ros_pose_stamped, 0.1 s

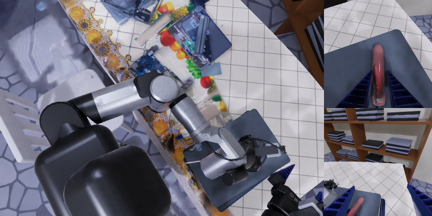R 497 -289 307, 95 17 -26, 18 -98 -1, 103. L 489 -181 141, 65 -29 -70, -40 -91 0, 32. Camera 170 -7 1012, 11 18 -98, 85 -53 0
right_pose: {position: {x: 0.4975, y: -0.2886, z: 0.3070}, orientation: {x: -0.790, y: -0.068, z: -0.606, w: 0.058}}
right_gripper: {position: 0.1034}
left_pose: {position: {x: 0.4892, y: -0.1812, z: 0.1415}, orientation: {x: 0.902, y: -0.190, z: 0.378, w: 0.081}}
left_gripper: {position: 0.0317}

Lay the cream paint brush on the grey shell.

right_pose: {position: {x: 0.4977, y: -0.2886, z: 0.3069}, orientation: {x: -0.790, y: -0.068, z: -0.606, w: 0.058}}
left_pose: {position: {x: 0.4892, y: -0.1810, z: 0.1414}, orientation: {x: 0.902, y: -0.190, z: 0.378, w: 0.081}}
left_gripper: {position: 0.0343}
